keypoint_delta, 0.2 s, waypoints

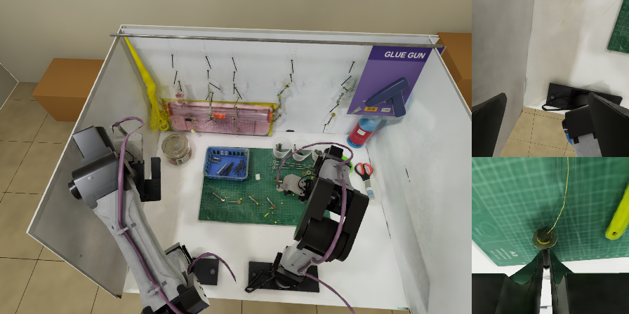R 287 844 301, -1 100 -2, 23 3 97, 6. L -250 609 242, -14 91 40, 99 10 11, 87. Camera 863, 0 87 50, 100 0 0

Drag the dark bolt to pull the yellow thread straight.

R500501500501500504498500493 L500500500500500500500500500
